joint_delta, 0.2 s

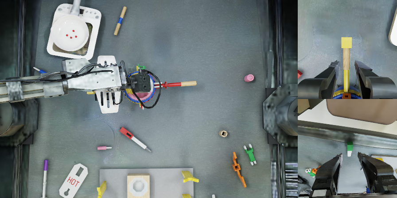R joints 54 22 10 -13 67 -41, -286 -211 30, 24 6 -97, -21 98 1, 34. L joints 12 11 10 3 82 6, 81 147 101, -1 27 -96, 100 8 1, 24. Camera 0 7 849, 7 0 -100, 0 -100 0

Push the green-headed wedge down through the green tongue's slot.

R493512515496484506501 L500500500500500500501
